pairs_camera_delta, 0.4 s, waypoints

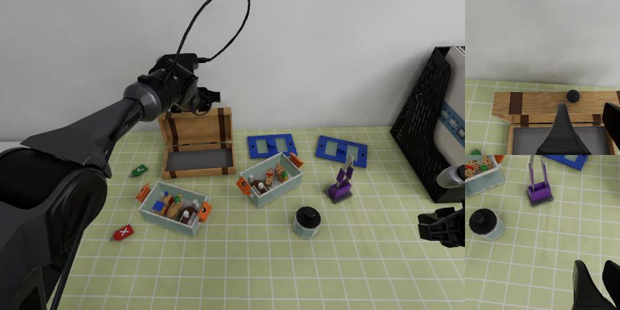R 333 108 433, -3 13 99, 100 -9 4, 21. L -100 -128 657, 0 -2 100, 100 -6 0, 36. Camera 567, -3 -67 -74

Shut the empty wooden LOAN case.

R: position x=+0 y=+0 z=+0 rotation rx=-0.1 ry=+0.1 rz=+0.0 grip=+1 | L: position x=-2 y=-6 z=-1 rotation rx=+0.2 ry=-0.9 rz=-0.9 grip=+1
